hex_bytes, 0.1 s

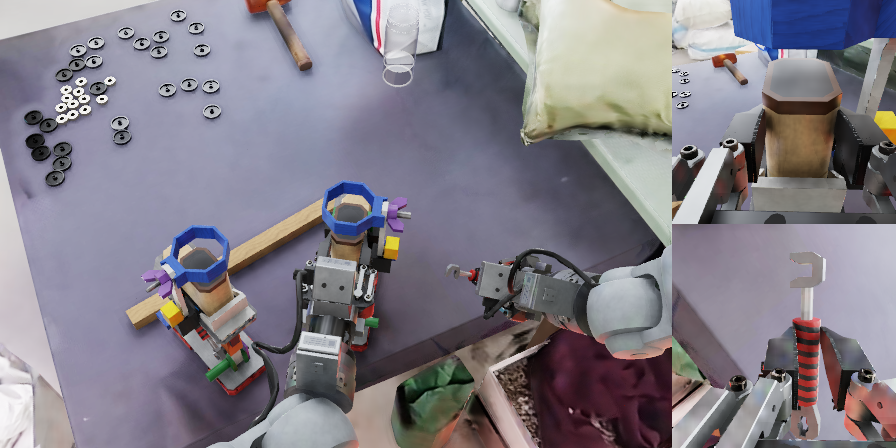R 216 927 509, -40 73 56, 23 -51 83, 18. L 15 769 480, 15 17 97, 99 0 -16, 42. Camera 1030, 0 84 55, 100 0 0

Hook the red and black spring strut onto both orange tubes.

85A7DC7E37D389A751F9D800800800800800800B5D
